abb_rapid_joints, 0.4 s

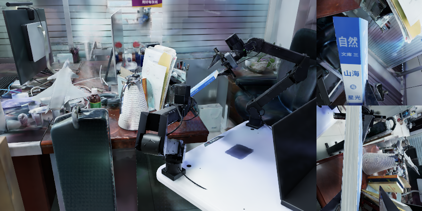R joints 30 46 64 -54 -35 -87, 151 -103 282, 26 84 -48, 58 25 77, 44. L joints -62 31 17 7 -5 -131, 156 54 198, 55 -83 -13, 61 28 74, 15. Camera -586 900 633, 69 -61 -39, -67 -74 0
T_ROB_R: MoveAbsJ [29.8,45.6,64.3,-54.4,-35.5,-86.8], vmax, fine, tool0;
T_ROB_R: g_MoveTo 44.1;
T_ROB_L: MoveAbsJ [-61.6,31.3,17.3,7.3,-5.1,-130.6], vmax, fine, tool0;
T_ROB_L: g_MoveTo 15.5;

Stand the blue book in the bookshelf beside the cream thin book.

T_ROB_R: MoveAbsJ [25.2,45.9,66.3,-61.4,-38.7,-91.8], vmax, fine, tool0;
T_ROB_R: g_MoveTo 87.4;
T_ROB_L: MoveAbsJ [-61.2,31.2,17.0,7.6,-4.6,-129.5], vmax, fine, tool0;
T_ROB_L: g_MoveTo 0.3;
